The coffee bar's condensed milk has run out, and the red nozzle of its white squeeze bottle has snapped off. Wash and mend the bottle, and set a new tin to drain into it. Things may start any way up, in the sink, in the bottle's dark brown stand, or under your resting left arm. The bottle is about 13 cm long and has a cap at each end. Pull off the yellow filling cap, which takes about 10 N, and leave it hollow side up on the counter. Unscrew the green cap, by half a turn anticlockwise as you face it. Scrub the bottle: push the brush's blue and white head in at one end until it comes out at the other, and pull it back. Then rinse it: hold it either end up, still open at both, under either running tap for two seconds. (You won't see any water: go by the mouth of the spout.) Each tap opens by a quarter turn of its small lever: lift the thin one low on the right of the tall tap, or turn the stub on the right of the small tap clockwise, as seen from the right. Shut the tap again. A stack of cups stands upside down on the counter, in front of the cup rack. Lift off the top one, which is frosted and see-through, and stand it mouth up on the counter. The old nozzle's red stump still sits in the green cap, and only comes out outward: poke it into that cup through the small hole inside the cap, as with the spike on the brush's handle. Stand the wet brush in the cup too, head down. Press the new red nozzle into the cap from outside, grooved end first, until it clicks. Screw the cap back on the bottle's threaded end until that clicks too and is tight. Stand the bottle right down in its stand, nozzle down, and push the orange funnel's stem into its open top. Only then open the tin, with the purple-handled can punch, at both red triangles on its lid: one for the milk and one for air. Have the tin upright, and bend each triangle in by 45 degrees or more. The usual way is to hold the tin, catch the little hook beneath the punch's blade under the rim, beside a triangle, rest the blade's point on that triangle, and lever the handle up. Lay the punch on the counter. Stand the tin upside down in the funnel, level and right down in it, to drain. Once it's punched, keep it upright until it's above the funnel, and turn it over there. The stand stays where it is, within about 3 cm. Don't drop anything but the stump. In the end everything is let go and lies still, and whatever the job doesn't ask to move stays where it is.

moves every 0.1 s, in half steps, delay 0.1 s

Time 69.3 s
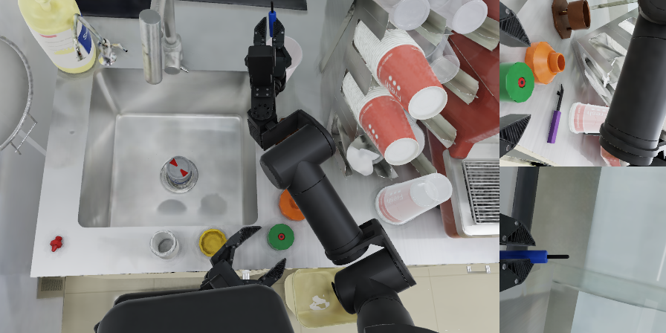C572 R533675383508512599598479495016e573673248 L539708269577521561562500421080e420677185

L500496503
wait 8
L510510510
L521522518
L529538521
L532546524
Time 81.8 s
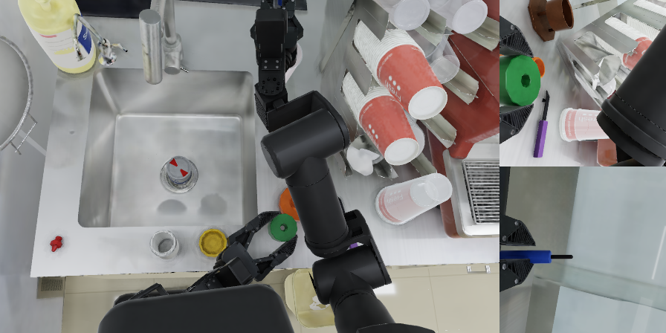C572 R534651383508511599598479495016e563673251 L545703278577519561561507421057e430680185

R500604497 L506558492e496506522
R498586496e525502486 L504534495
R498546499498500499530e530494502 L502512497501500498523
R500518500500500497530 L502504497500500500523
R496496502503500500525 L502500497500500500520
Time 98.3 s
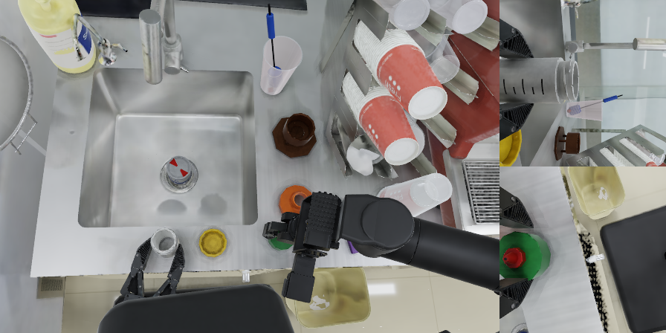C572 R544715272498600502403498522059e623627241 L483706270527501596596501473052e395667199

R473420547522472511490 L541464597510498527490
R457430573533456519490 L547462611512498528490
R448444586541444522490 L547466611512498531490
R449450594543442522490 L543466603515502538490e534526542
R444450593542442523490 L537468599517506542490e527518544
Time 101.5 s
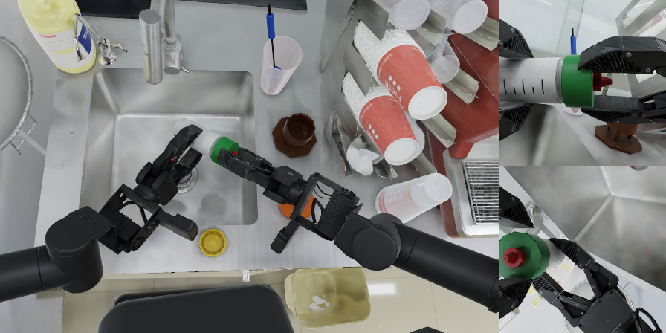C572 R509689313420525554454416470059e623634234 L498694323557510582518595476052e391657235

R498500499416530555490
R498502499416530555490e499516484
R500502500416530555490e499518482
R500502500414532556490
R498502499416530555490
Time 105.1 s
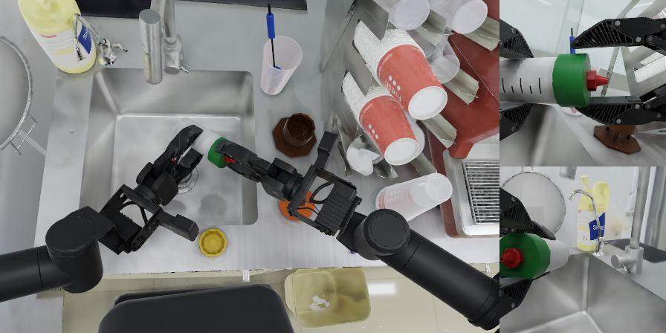C572 R507689312419532550531595489059e621643226 L498694323557510581519595476052e391657235

R500500500500500500537
R500500500500500500520
R500500500500500500507
hold
hold
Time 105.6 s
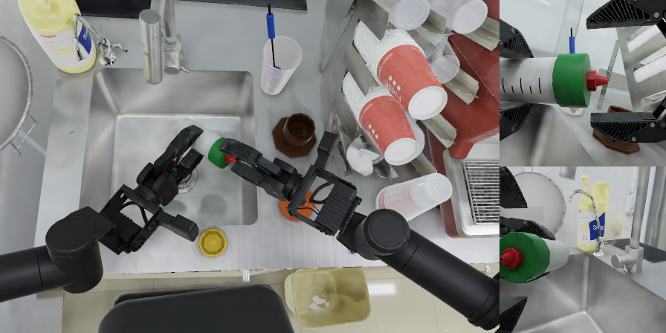C572 R507689312419532550531595489098e621643226 L498694323557510581519595475052e391657235

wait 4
R526490484522492487500
R554480467544482473500
R559484464567474455500
R549488467583468444500
R545498461572478449500 L515492506512504511490
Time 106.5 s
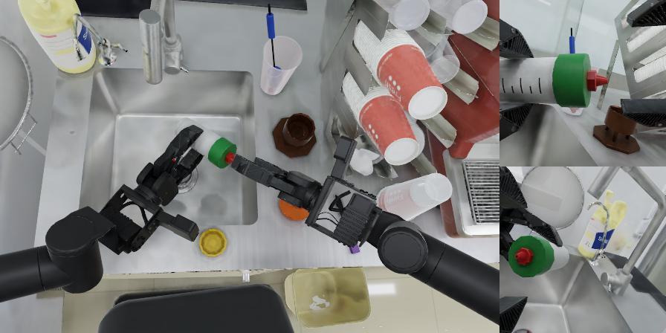C572 R516684308420531551551580532098e627629223 L498694323557510581519595475052e392657236

R551508461560494452500 L532482511525508523490
R557528450541518461500 L569464521547516547490
R560538445528538471500 L595452530568522567490
R560550438519548477500 L605442532574524571490
R559550439518550479500 L600448536576522573490
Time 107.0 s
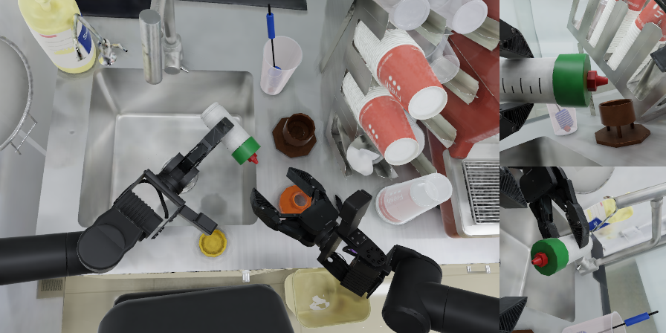C572 R530686301437531572578534553098e630619221 L511687327564503577485598509052e398657246

R563556447518550479500 L603448535575522570490
R566562454518550479500e464602414 L603452535575522570490
R560568469513542479500e459590418 L608462529574520564490
R559572481507538480500 L611472524574518559490e584454561
R545554493505526486500 L604496514560514546490e584478541
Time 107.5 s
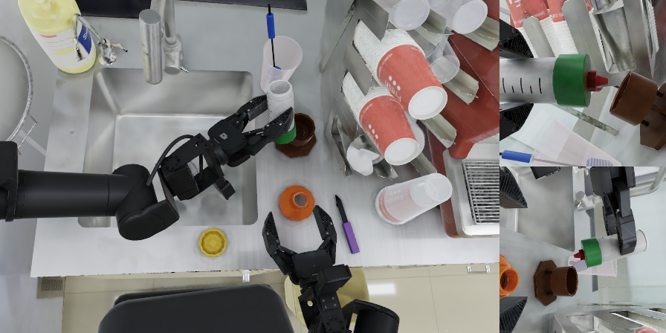C572 R548700289485523596599507514098e623642204 L542674334579500561443536574052e418644270

R528540496501518491500 L588510515550510534490
R516518499502508494500 L549534508529506518490
R504504501 L514552505510500507490
L498542503
L500516497e499516492
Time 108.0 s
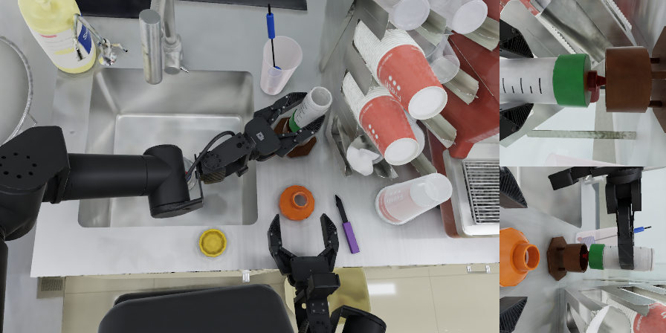C572 R554707288496522597600501504098e618649198 L557680336583500556444500583052e433644275

Le494508495
L496500505
hold
L498500503
L498502503
L498502503
L498500503
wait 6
R500510507 L497502500501500496490
R501520516 L496504502504500491490
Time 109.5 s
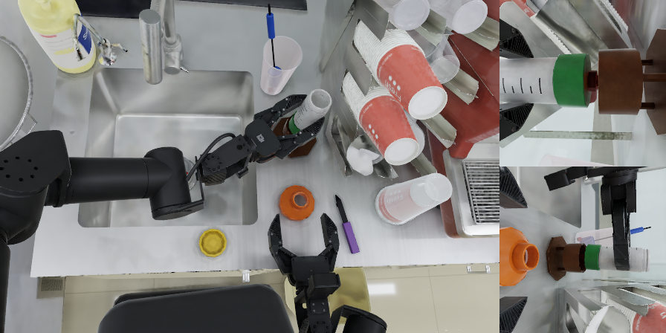C572 R554707289496522598600500504098e618649199 L557680336583499556444500583052e433646274

R501530526 L497510500503500492490
R499534532 L500514500502500494490
R500530530 L501516498
R500526527 L501524498e507530480
R500518517 L502534497e509534477
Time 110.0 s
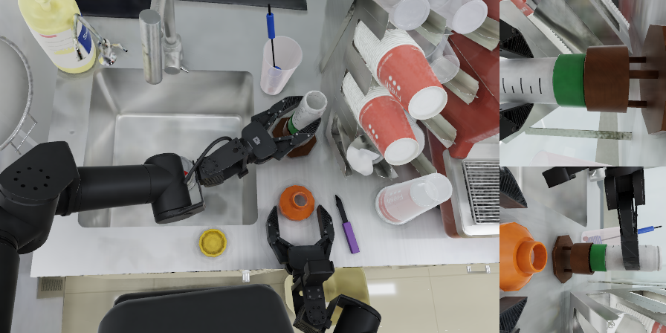C572 R554715295496522597600500505098e614654199 L556683336583493556444501583052e436651271

R500512510 L499542502
R499508504500502500460 L500540500
R499504502500502500460 L500530500
R497502500500502500460 L501516498
R500502500500502500460 L501506498
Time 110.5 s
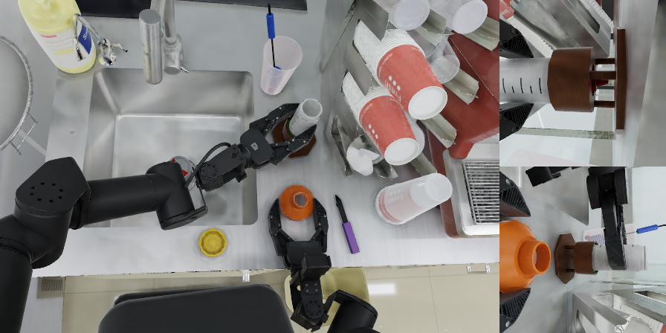C572 R554717297496521598600500504083e613657199 L556691336583493556444501583052e439657267

R500502500499500502460
R500502500499500502460
R501502498
hold
hold
R501486498 L501502498500500500530
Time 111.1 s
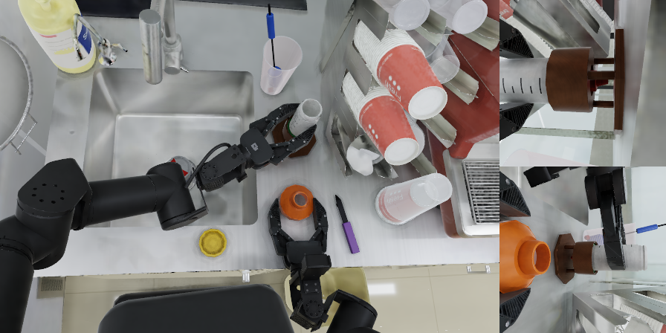C572 R554717297496521598600500504083e612657199 L556692336583493556444501583052e439658267

R501470498 L501502498500500500530
R494452498502496494490 L485502489499500502526
R491444499502492487490 L470502480500500500511
R476452495509474460490 L445506467
R463462493517458436490 L431506455
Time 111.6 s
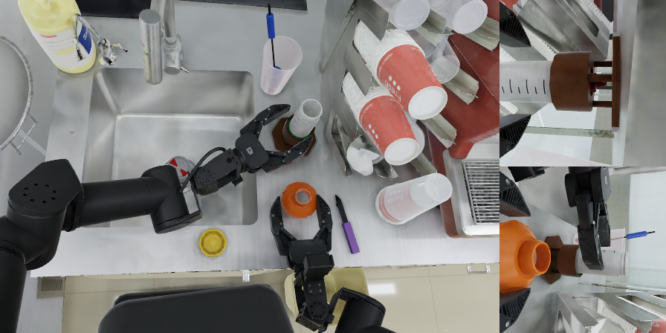C572 R552707297493520598599490510083e618650202 L552692333583493556444501583080e435657266

R463470493519454423490e534444528 L435506457e425500480
R461468496520452418490e533440529 L446502466e437502478
R469464502524458416490 L460500476
R473458510528462414490 L472500484
R482448521533472410490 L487498491
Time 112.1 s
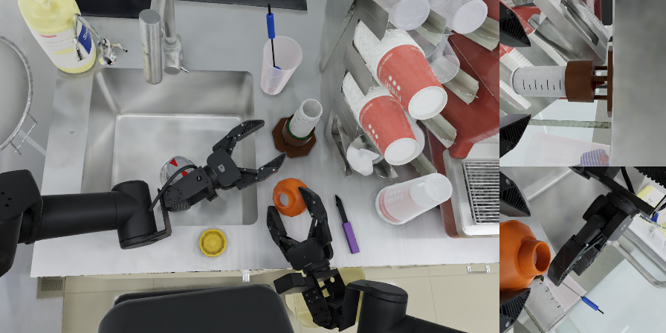C572 R544701296468517593561429534083e626637210 L539694324583493556444501583080e421657263

R488440531542478409490 L494500498
R492446531540482418490
R496460522529492450490
R497456525530492452490e495516496 L503500492
R495462521526492457490 L504500491
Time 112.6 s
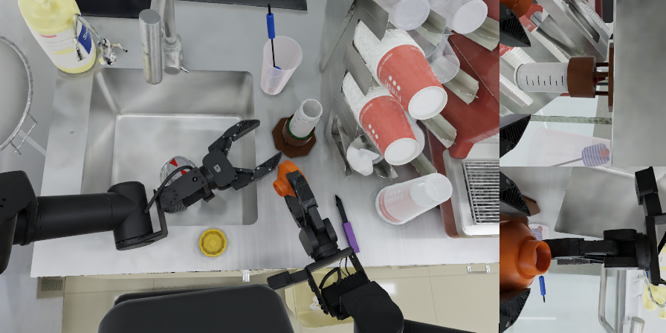C572 R542690303463516591483402510084e626635213 L537693325582493557443501582080e419657262

R499452529532494449490 L508500489
R503474522522498457490 L504498498
R505464531531496444490
R511454540538502424490
R522450551542512419490
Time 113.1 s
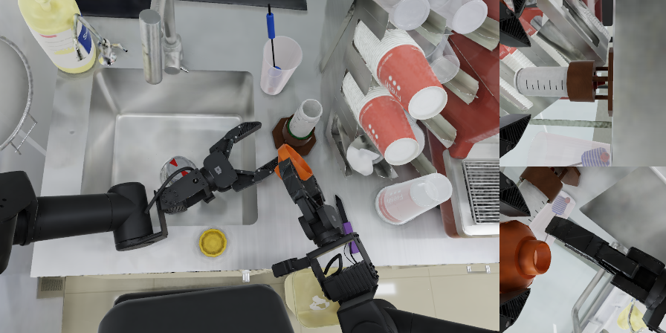C572 R542679309464510593437424484084e626637215 L538693323583493556444501583080e419657262

R527452554539526429490
R530454557538536438490
R528458557533540448490
R531460560533542452490e459576502
R526470563526538464490e452578505
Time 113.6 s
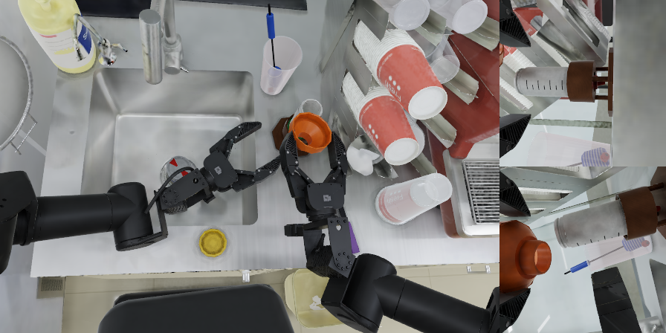C572 R549669323494493600402482493084e621645219 L538693323583493556444501583080e419657262

R527484564519534477490
R515490561512524487490
R512496555508516493490
R507496542505510496490
R506498529503508500490
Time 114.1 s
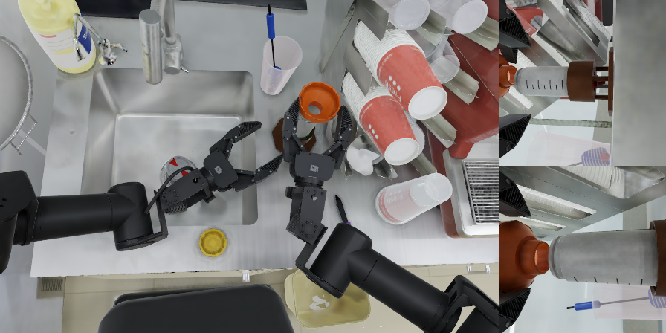C572 R555667337515480597401500515084e611659222 L538693323583493556444501583080e419657262

R501496513
R499496504
hold
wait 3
R497506498
R495516496501498498490
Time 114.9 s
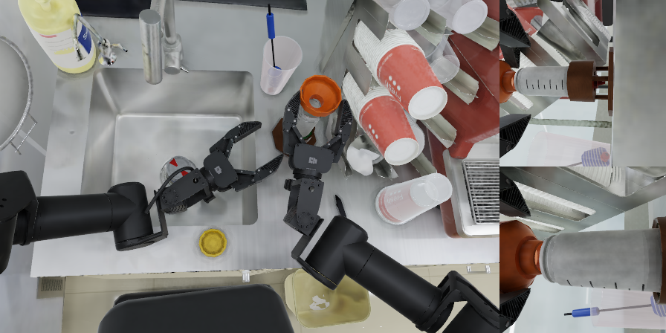C572 R555667340518479596402500518084e609661224 L538693323583493556444501583080e419657262

R496522495
R498526496
R497524498
R497524498
R497524498
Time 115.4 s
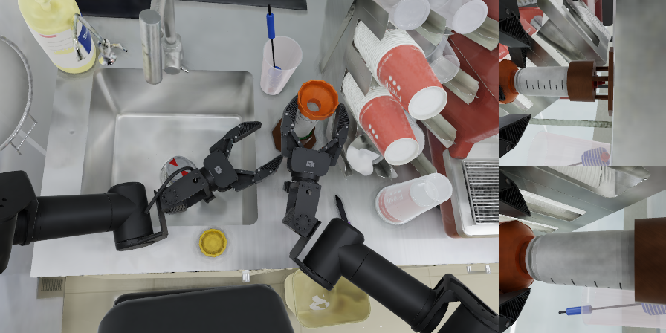C572 R555671340517478596402500517084e608662223 L538693323583493556444501583080e419657262

R497526498
R498516499
R498510499
R498510499
R498510499
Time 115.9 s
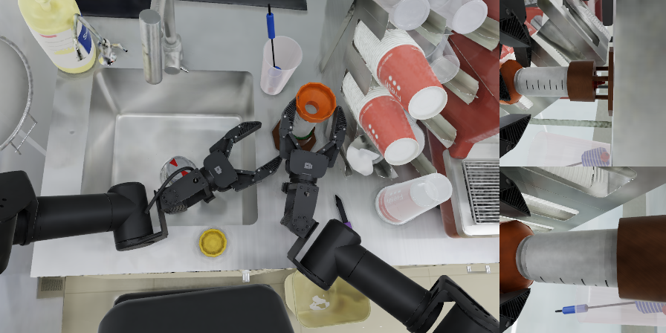C572 R555674340517478596401500517084e606664223 L538693323583493556444501583080e419657262

R498510499
R500510497
R500510497
R498510499
R498508499497500500519 L476506510478500489511
R498504499500500500519 L453512520457498478511
R498502493500500500516 L421518534432494465508
R497498488500500500508 L406520540411494455500
R489498450 L401520541408492453500
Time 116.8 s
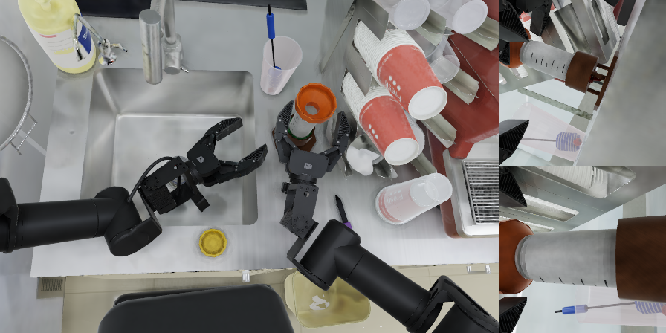C572 R555674339517477596402500518100e607664222 L527697329581500559447545572090e411656258

R485500419 L403516541411490450500
R477512419488494503500 L414522534413486449500
R477514434478490506500 L422528529417480452500
R473514456465486514500 L435538517418476453500e474510464
R470522470451482519500 L440546511420472454500
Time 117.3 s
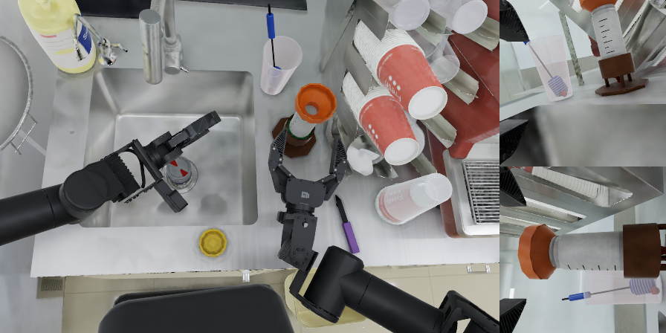C572 R551675324514489598401498514101e613658217 L505704338577515563479598502090e398652251

R468514479450480521460 L449560502420464454500
R471514482449480519460 L455564497420460457500
R481516479447486521460 L468568486422460458500
R488514476450490521467 L467568488423458459500
R495520469449496519481 L469572485424458462500
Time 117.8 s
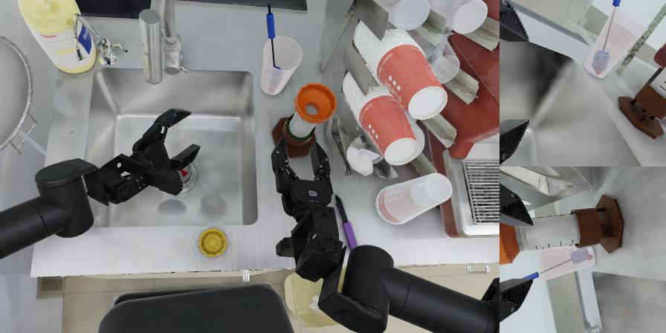C572 R544683317498540592402481506060e623641220 L494720337564536568530570435090e396658243

R504524464447502518490 L472572484427458464500
R512526459445508517500 L473576486433458473500e523532479
R517530456447510516500 L471584486435460480500e531534485
R523532455448516517500 L469596482445460494500
R530536452447520516500 L465606484452464512500
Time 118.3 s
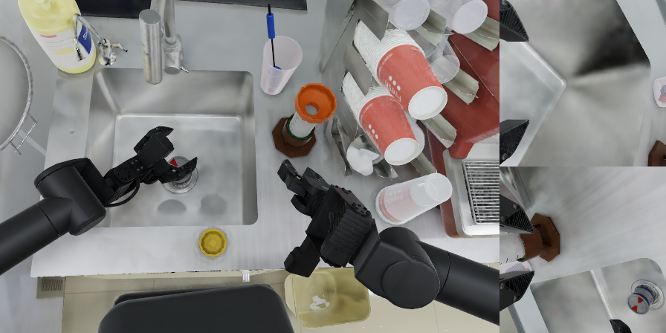C572 R546692306491577563407471522046e628626225 L488738333554560560566514426090e400664239

R533532458453528517500 L475598480460474518500
R535528462457534518500e505464496 L477586488472478522500
R538528461464546518500e506444499 L480564493481484516500
R542524463471558519500 L490546490485490511500
R544512463481572519500 L488522499492494507500
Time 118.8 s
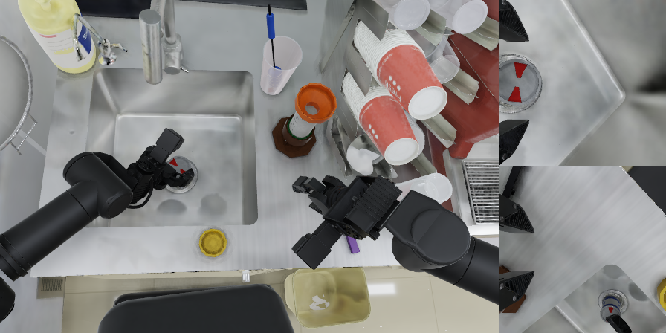C572 R554702294486595527430472565046e630614226 L481762329530583546582503443090e414669244

R548504468490584517500e496422505 L496506502
R546502464491586519500e497448498 L494502501
R546502467491584519500 L496502499
R543496475495586521500 L496502499
R546492481499592522500 L496502499
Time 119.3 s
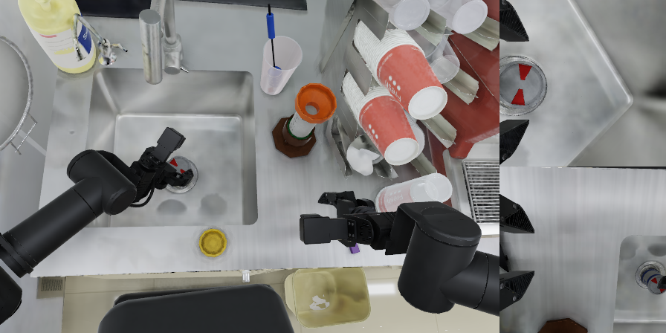C572 R565704286488596526494473596046e629601225 L481764329528585545583503444090e416670245

R554492480498600523500 L496502499
R564494477496610526500e493434455 L496502499
R569494476496618529500e487418446
R578496475496618529500e482416443
R570502475496594522500
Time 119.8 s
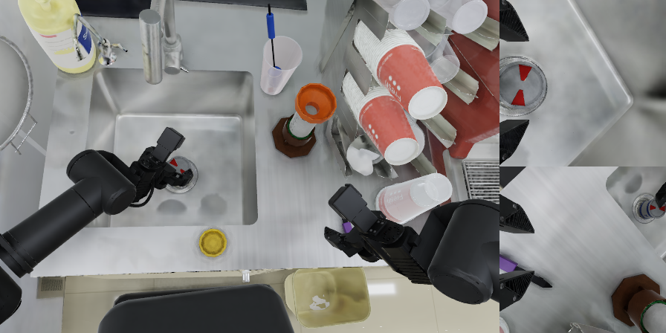C572 R572703280488594532568484572046e629591218 L481764329528585545583503444090e416670245

R553504474495570516500
R531504481495548514500
R524502488499534509500
R513502492500516503500
R506502492
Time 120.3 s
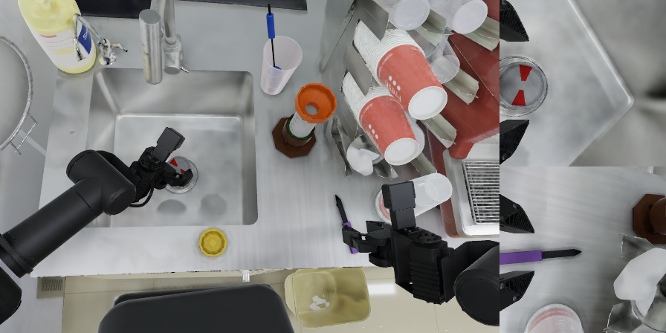C572 R584703277494593536598500519046e626581209 L480764329527585545583503444090e416670245

hold
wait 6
L504518501
L507538500
L514562495500502500500
L512576494
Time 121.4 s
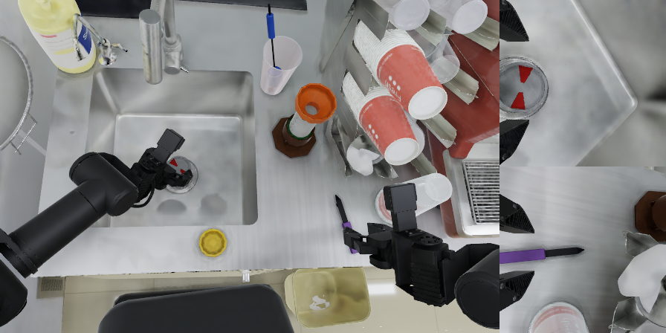C572 R584703276494593536598500518046e625581208 L480769330527585546583504444090e419671245

L508568493
L506552495
L506526499500500500460
L506508499500502500460
L506498502501502498460
